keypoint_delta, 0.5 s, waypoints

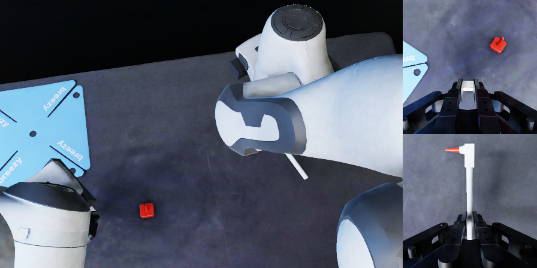R 127 943 415, 0 100 -1, 84 0 54, 8. L -202 952 247, 29 92 27, 68 0 -73, 16. Camera 1000, 0 92 39, 100 0 0

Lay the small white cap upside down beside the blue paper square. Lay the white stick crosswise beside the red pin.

R490500473509499502489499500 L524493518452515485469515458
